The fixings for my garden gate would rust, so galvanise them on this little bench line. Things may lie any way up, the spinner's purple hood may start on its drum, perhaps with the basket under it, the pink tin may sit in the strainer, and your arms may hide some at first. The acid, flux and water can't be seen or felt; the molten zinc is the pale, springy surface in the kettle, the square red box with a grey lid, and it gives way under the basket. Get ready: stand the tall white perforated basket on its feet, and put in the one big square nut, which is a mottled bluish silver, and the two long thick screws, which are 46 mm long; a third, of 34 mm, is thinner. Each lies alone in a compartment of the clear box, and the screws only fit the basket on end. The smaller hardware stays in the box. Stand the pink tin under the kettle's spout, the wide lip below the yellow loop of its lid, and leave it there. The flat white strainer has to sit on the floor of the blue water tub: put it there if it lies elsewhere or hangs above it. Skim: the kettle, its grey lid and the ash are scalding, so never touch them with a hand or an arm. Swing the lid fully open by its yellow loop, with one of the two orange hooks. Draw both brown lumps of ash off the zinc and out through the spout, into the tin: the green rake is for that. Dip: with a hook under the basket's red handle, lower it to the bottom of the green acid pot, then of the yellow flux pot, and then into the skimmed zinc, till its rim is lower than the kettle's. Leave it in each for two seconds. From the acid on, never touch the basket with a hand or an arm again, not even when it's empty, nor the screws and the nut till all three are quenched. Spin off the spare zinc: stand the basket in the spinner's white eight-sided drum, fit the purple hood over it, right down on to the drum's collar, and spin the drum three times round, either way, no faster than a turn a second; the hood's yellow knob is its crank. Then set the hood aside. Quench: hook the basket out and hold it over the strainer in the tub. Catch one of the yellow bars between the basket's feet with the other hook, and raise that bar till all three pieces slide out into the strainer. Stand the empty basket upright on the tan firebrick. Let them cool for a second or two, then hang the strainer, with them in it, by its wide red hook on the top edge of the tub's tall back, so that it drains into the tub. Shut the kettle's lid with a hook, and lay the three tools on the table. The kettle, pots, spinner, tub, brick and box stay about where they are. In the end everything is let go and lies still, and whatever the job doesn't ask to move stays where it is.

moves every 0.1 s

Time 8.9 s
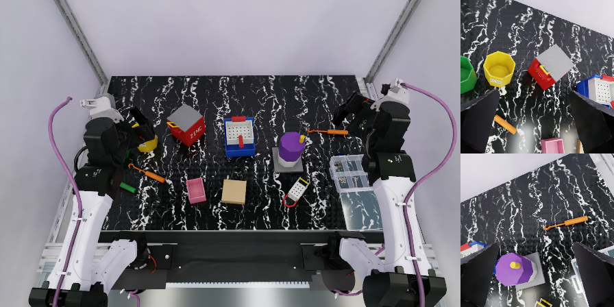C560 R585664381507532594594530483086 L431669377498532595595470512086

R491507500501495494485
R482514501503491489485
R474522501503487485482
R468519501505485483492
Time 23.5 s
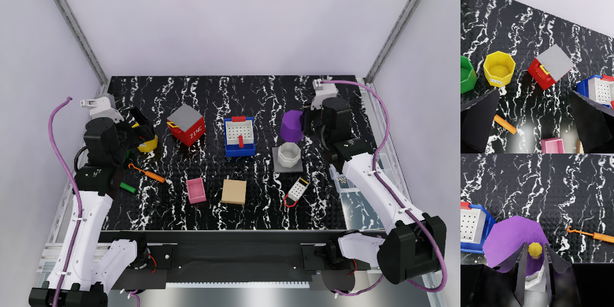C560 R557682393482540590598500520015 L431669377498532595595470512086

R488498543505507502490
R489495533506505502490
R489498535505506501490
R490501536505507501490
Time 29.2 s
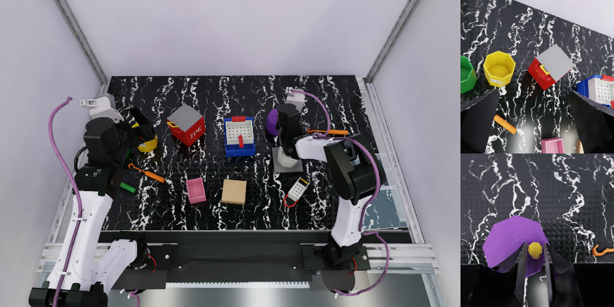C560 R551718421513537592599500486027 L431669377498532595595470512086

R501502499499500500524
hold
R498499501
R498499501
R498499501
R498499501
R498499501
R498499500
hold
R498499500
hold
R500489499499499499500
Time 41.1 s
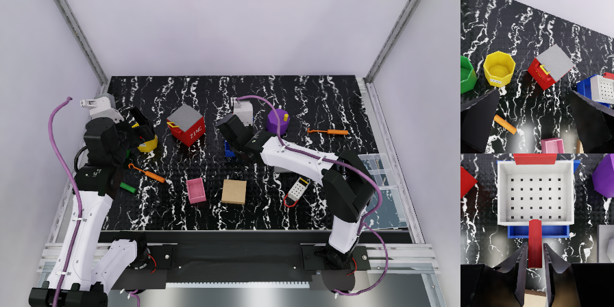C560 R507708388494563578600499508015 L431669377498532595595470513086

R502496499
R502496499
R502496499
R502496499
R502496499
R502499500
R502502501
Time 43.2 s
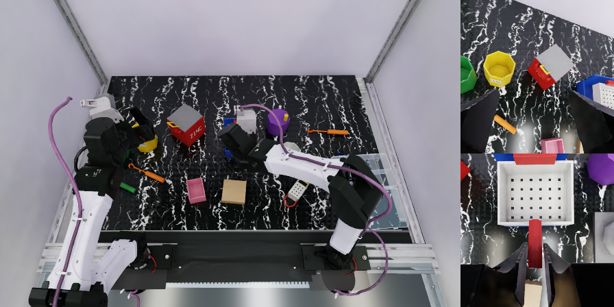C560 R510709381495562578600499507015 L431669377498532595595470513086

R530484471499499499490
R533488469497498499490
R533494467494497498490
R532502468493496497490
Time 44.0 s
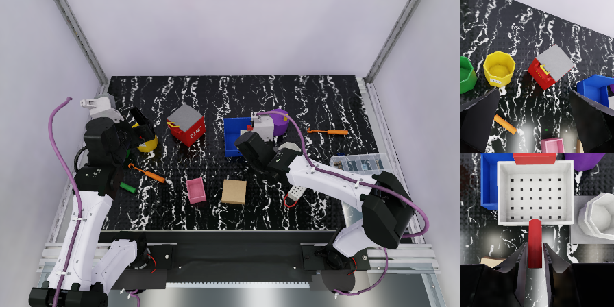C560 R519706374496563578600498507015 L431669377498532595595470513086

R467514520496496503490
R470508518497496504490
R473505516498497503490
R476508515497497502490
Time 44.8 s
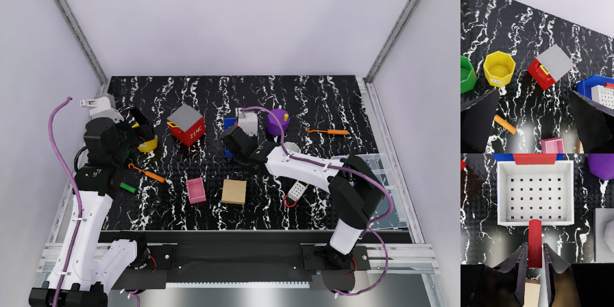C560 R510712381495563577600499507015 L431669377498532595595470513086

R488504509498496501490
R489506509497496501490
R490506509497496500490
R491505509497496500490
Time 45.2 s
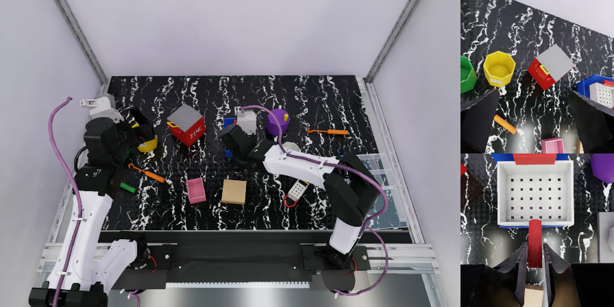C560 R509713384496563578600500506015 L431669377498532595595470513086

R493504506497496500490
R494502502497496500490
R494501501497496501490
R493501501497495501490
R493501501497495501490
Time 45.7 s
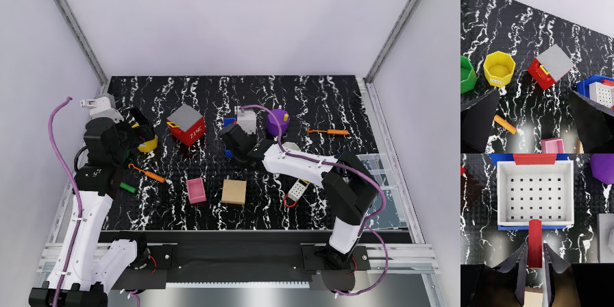C560 R509713384496563577600499506015 L431669377498532595595470513086

R493501501497496501490
R494501501497496500490
R494501501498496500490
R496501500498497499490
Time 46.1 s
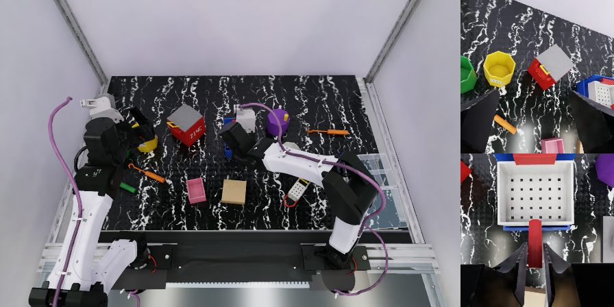C560 R508713385493564577600501508015 L431669377498532595595470513086

R499504499498498499490
R500504499
R502503499
R502501499
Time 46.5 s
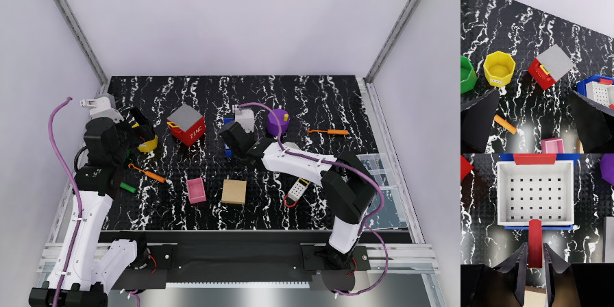C560 R507713385492565576599501510015 L431669377498532595595470513086

R502500499
hold
hold
hold
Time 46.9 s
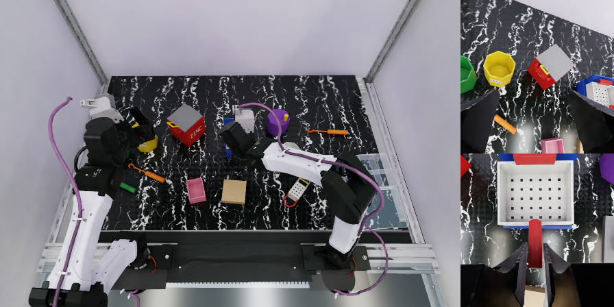C560 R507714385492565575599500510014 L431669377498532595595470513086

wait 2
R501500502501502500490
R501500503
R501500503
R501500503
R501500503
R502501503
R502501502
R502500502
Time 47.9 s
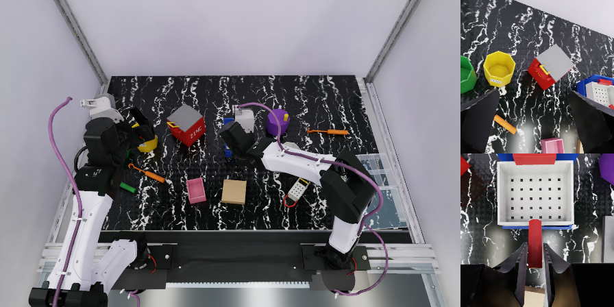C560 R507714385493565575600500510014 L431669377498532595595470513086

hold
hold
hold
hold
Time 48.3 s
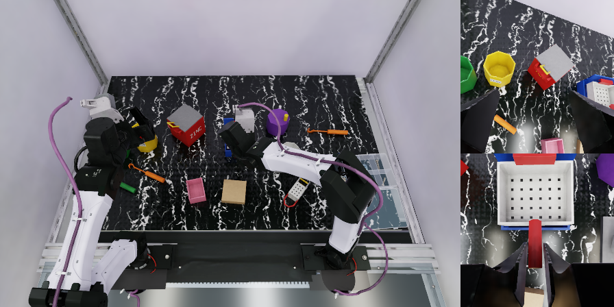C560 R508714385494565576600499509014 L431669377498532595595470513086

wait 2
R500505500
R500511499499500500490
R501514499
R502517497
R503517496
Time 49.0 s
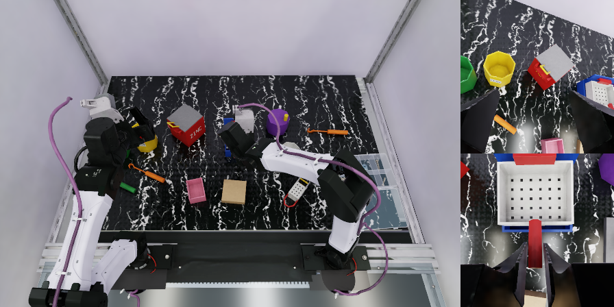C560 R507715386493564576600500508014 L431669377498532595595470513086

R504517496
R503516496
R502515497
R502510497
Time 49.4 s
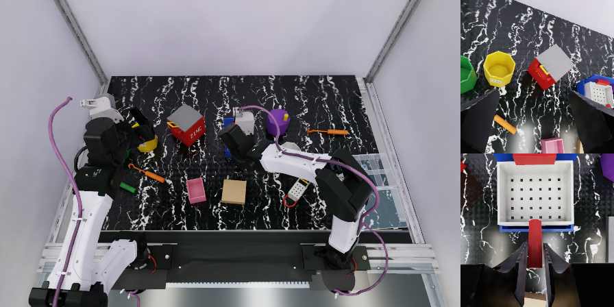C560 R507718386494564576600500508014 L431669377498532595595470513086

R501505498500500499490
R501504498
R501504498
R501504497
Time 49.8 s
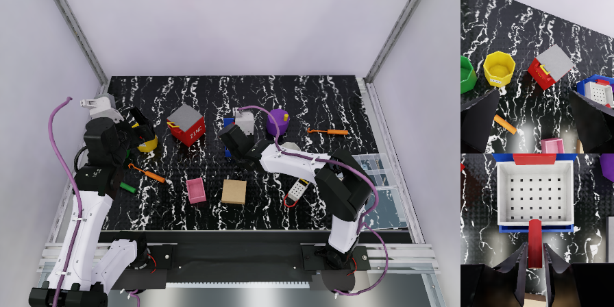C560 R508718386494564576600500508014 L431669377498532595595470513086

R500504497
R500504497
R500504497
R501505497
R501505497
R501504498
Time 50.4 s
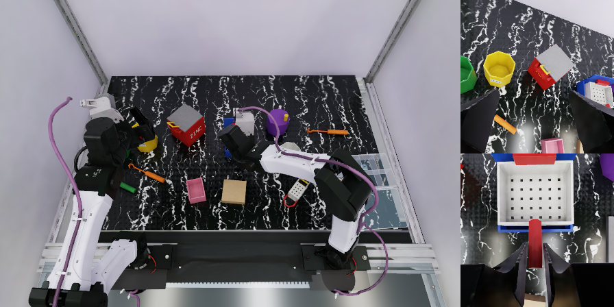C560 R508718386494564576600500508014 L431669377498532595595470513086

R501502498
hold
hold
hold
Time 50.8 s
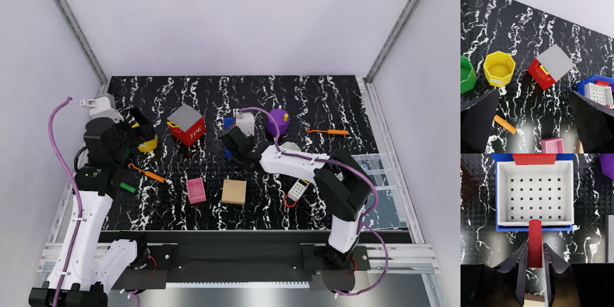C560 R508719386495565576600499508014 L431669377498532595595470513086

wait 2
R499505500
R499510501
R499511501
R499513501
R499511501500501501490
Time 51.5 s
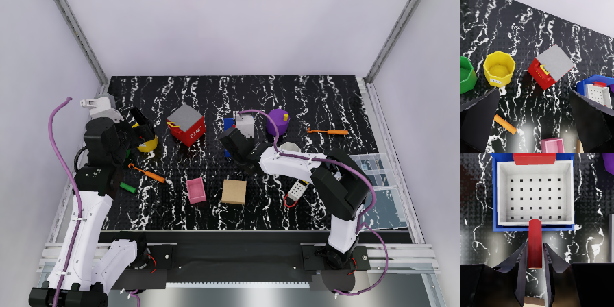C560 R508722386495565576600499507014 L431669377498532595594470513086

R499510501
R499510501
R499510501
R499508501
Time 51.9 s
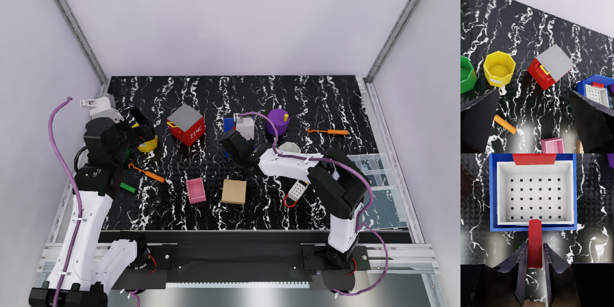C560 R508725386495565576600500507014 L431669377498532595594470513086

R499504501
hold
R500501500500500500521
R500501500500500500521
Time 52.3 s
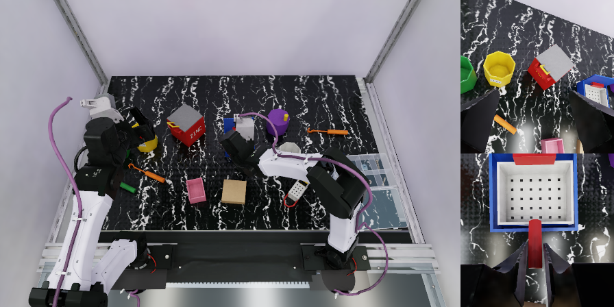C560 R508725386495564577600500507023 L431669377498532595594470513086

R500501500500500500519
R500503499
R501503498
R501504497
R501504498
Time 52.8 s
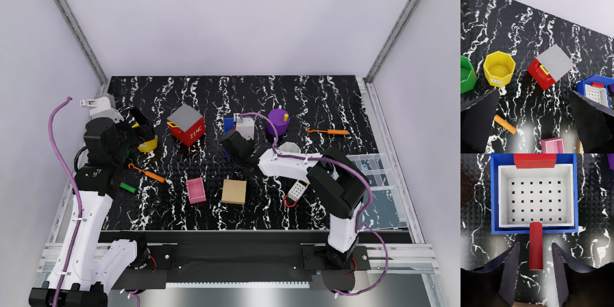C560 R508725386495563577600501506034 L431669377498532595594470513086

R501503498
R500503498
R500502498
R500502498
R500502498
R500502498
R500502499
R500502499
R500502499
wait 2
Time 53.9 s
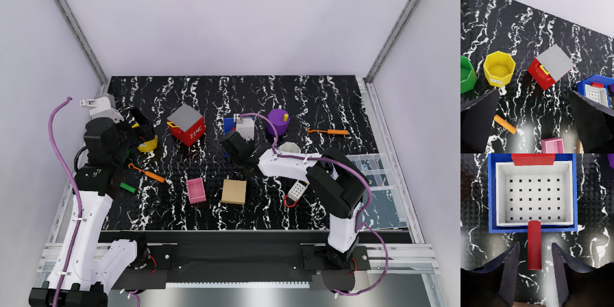C560 R508725386495564577600500506034 L431669377498532595594470513086

hold
hold
R498492496 L508506496501508503493
R498484492 L516511491501516505493
R498477489 L523518486502523507490
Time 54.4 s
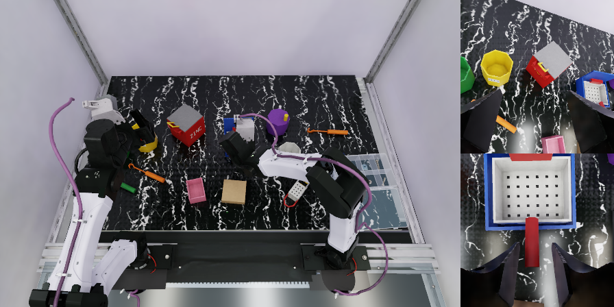C560 R509726384496566575600498506034 L433671376503532595595471507079

R497469488501499500500 L527521484502527509494
R498458487502500501500 L528522483503529509486
R499450488503500502500 L529522483503530509489
R496441490505501505500 L529523481503530509485
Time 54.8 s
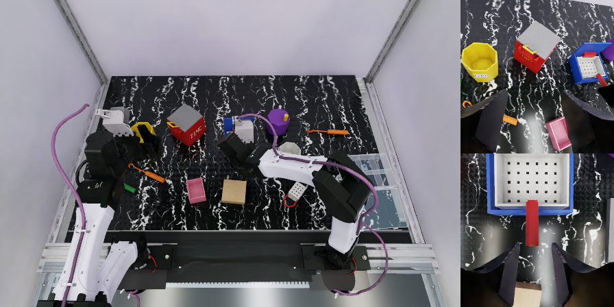C560 R509722380497568573600496508034 L439677370523533592596477485064

R495438492507501507500 L529523481504530510492
R497454496506501505500 L529524480504530510487
R501471500505502503500 L528525480504529510492
R503482502504502501500 L527526479503529509486
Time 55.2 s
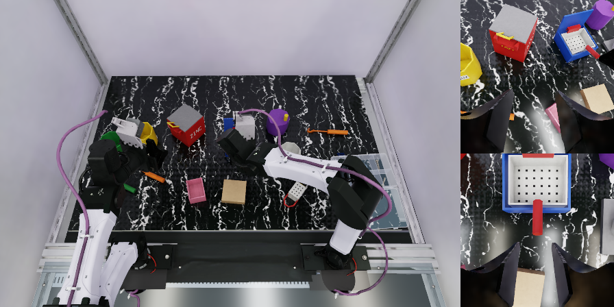C560 R508713378494567574600500509034 L446683366540533585592483464051

R503486503503502501500 L527528478502530509491
R502485504504502501500 L528530477502530508482
R501484504504502501500 L528533475500530508488
R501484504504502502500 L528536475499530508485
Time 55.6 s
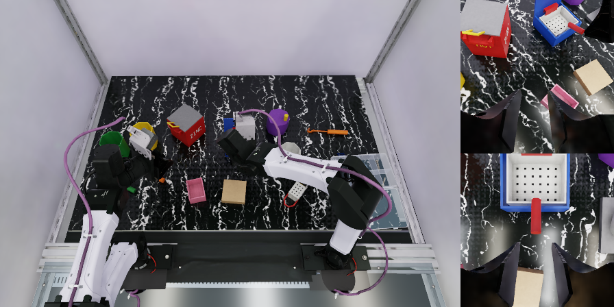C560 R509714377494567574600499509034 L453691360558535573580492440031

R501484504504502502500 L527535475499530509492
R500484505504502502500 L527534474500530509488
R499484504504501502500 L526536474499529509493
R499486504504501502500 L526535473500529508495
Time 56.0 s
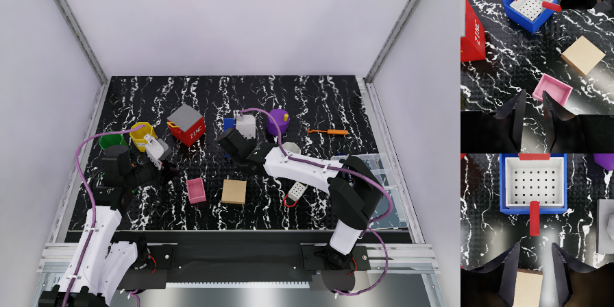C560 R509711378495566575600499507034 L459698356571541558563499423019

R499490502 L526534472500529508500
R499496501 L525533472500528507500
L523530473499526506500
R498503500 L519525476498522504500
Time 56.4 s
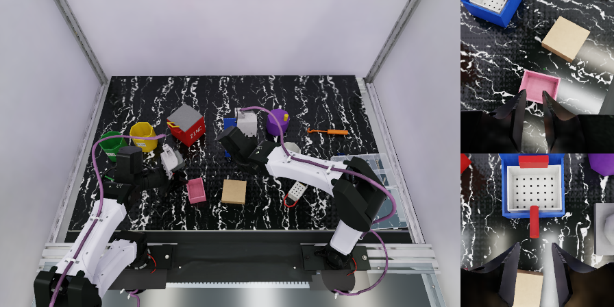C560 R509709378495564577600500506034 L465706351578546542546504411019

R498503500 L516521477497519503500
R498503500 L514517478496516501500
R498503500 L513516478495514500500
R498503500 L511515480494512500500
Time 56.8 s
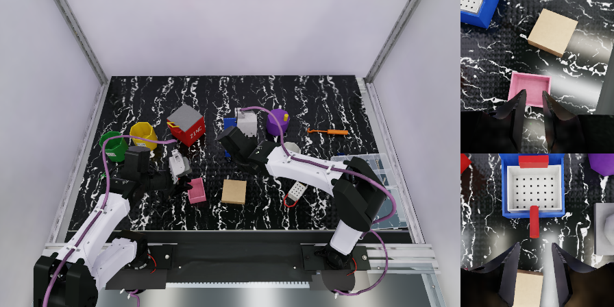C560 R509709378495564577600500506034 L469710348581550531533504406019

R498503500 L510514480494511499500
R498503500 L509513480494510499500
R499503500 L509512481494509499500
R499503500 L507509483495507499500
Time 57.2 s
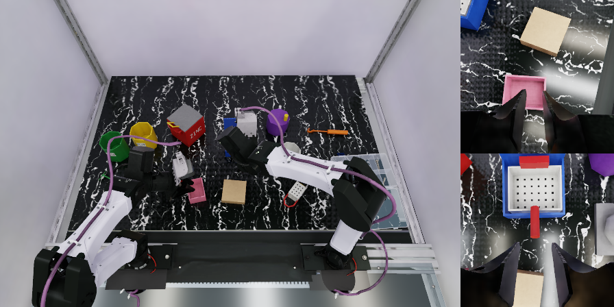C560 R509709378495564577600500506034 L471712347582551526528504404019

R499503500 L505507486496506499500
R500503499 L503506488496505498500
R500503499 L503506488496504498500
R500503499 L503506488496504498500
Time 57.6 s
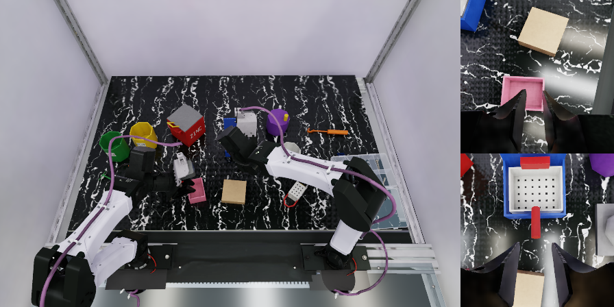C560 R509709379495564577600500507034 L471712346582551525527504404019

R500503499 L503506487496504498500
R500503499 L503506488496504498500
R500502499 L503506488496504498500
L503504489496504499500
L502503492497503499500
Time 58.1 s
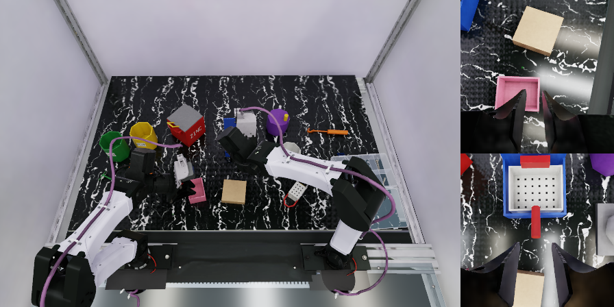C560 R509709378495564577600500507034 L472713345583551523525501403019

L501502494498502500500
L501501496
L500501498
hold
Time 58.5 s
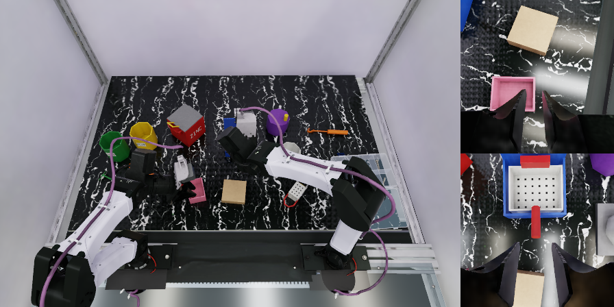C560 R509709378495564577600500507034 L472713343584551520524500403019

hold
hold
hold
L501508508504500499500
L502517516508500497500
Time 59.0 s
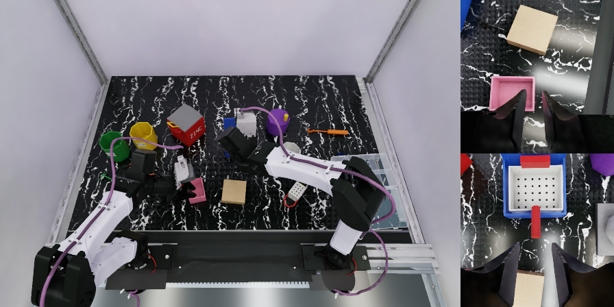C560 R509709378495564577600500507034 L472715343584551520523500403019

L501527516507500497500
L500527515507500497500
L501513516508500497500
L501508515508500498500
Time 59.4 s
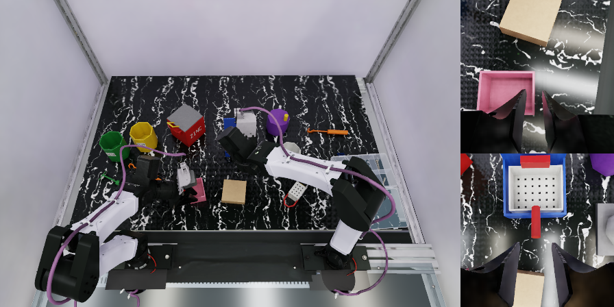C560 R509709378495564577600500507034 L472725344584551519522499403019

L501506513507500498500
L500508510505499498500
L499508506503499499500
L498506506503499499500
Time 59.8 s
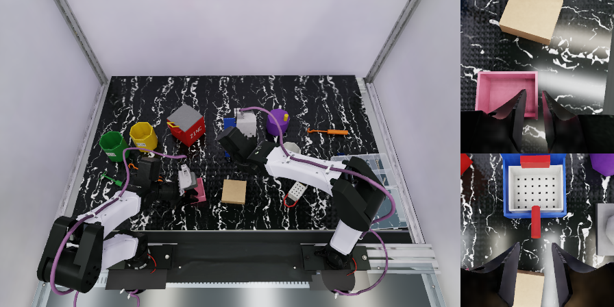C560 R509709378495564577600500507034 L472728344585550519522500402019

L498505505502499499500
L497507503500498500500
L496509501
L495510500498497501500
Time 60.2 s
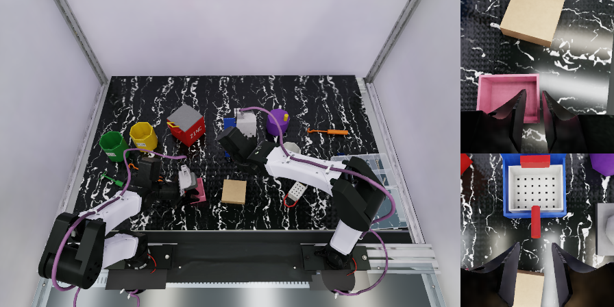C560 R509709378495564577600500507034 L473729345586548519520502402019

L495510499497497502500
L495508499497497503500
L496505501498497502500
L496504502499497502500
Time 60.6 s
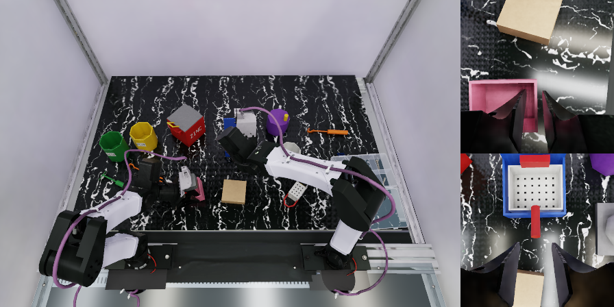C560 R509709378495564577600500507034 L473730344586548518520500402019

L495504502499497502500
L495504502499497502500
L496504502499497502500
L496504502499497502500
L496504501499497502500
L496504502499497502500
L497502502
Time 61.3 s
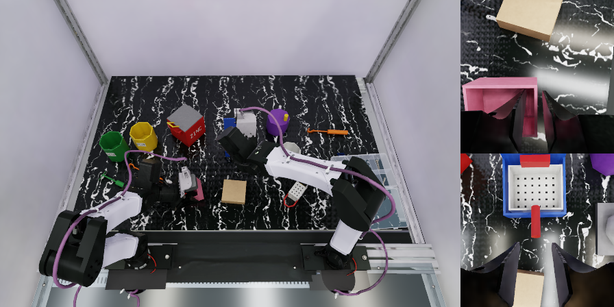C560 R509709378495564577600500507034 L472731344585550519522500402019

L499500502
hold
hold
L500499501500500500481
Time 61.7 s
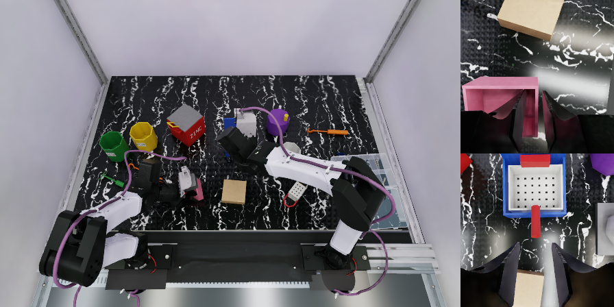C560 R509709378495564577600500507034 L472731344584550519523500403015

L500500501500500500481
L500499500500500500488
hold
hold
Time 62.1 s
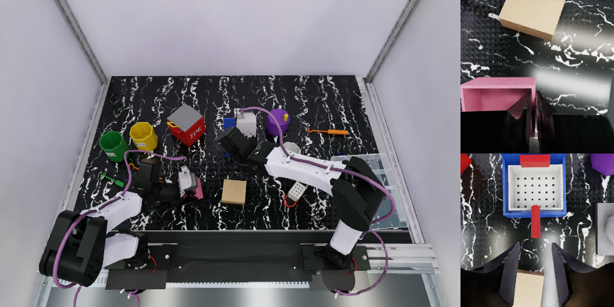C560 R509709378495564577600500507034 L472731345584550520523500403003

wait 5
L498487493495501501497
L496475485490501502497
L492459478490497502497
L489447476494494502497
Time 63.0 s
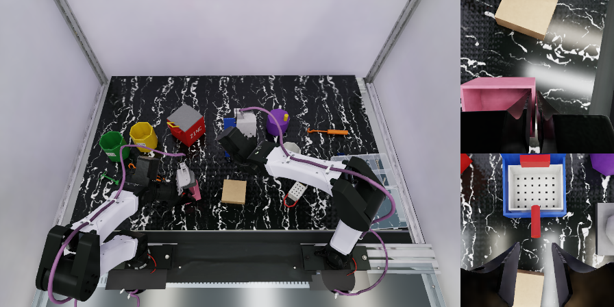C560 R509709378495564577600500507034 L470724341583553518525495403003

L484447485500489500497
L480451496502485499497
L479463515504482498497
L481468527506482498497
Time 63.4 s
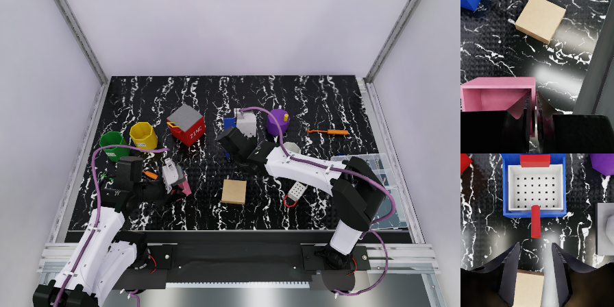C560 R509709378495564577600500507034 L464710341579552534540499408003

L486473532508485497497
L487477540509486498497
L487477549512486498497
L487478553513486498497
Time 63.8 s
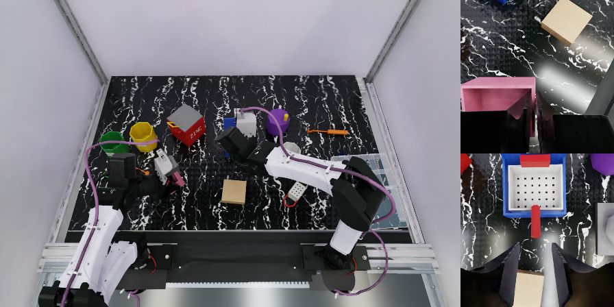C560 R509709378495564577600500507034 L459709348572552545554498416003

L487480559514486498497
L488481562515487498497
L488483564515487498497
L490486565515488499497
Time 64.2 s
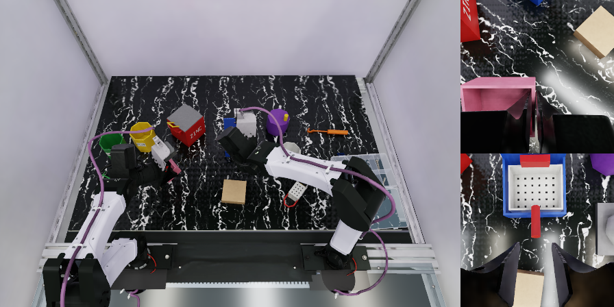C560 R509709378495564577600500507034 L455711361565552555565499424003

L491489565514489499497
L493491561514491499497
L494493561513492499497
L496492561514493499497
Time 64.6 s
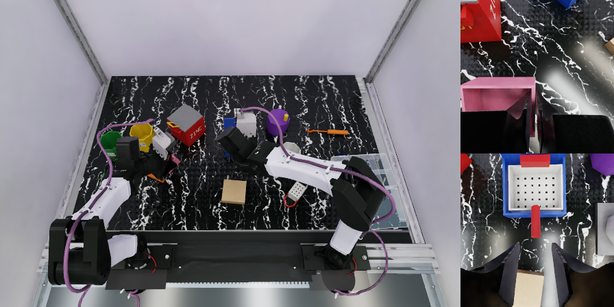C560 R509709378495564577600500507034 L452718372560553560572497430003

L497489555514495499497
L500488551513496500497
L502487546513498500497
L504486542512499500497
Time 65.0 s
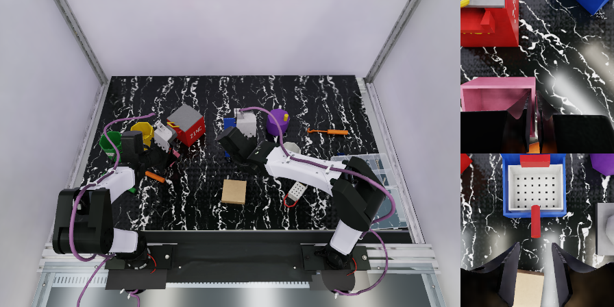C560 R509709378495564577600500507034 L451723382556554563575498434003

L504489537511499499497
L504489531510500499497
L505488529510500499497
L506487527509501499497
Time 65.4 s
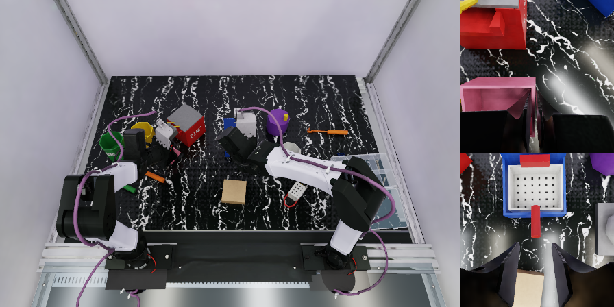C560 R509709378495564577600500507034 L450727385555555563577496436003

L506486527509501499497
L506486526509501499497
L506485523510501500497
L505485520510501500497
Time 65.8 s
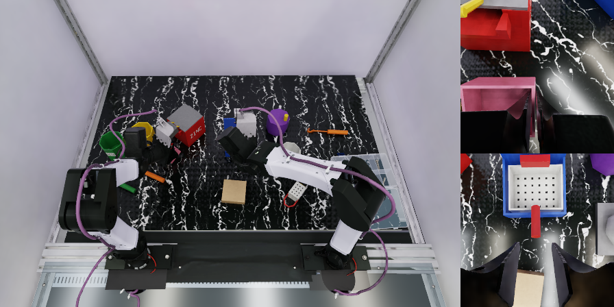C560 R509709378495564577600500507034 L450728387554556563577496437003

L503484517510501500497
L504484517509501499497
L504484516509501499497
L504484516509502499497
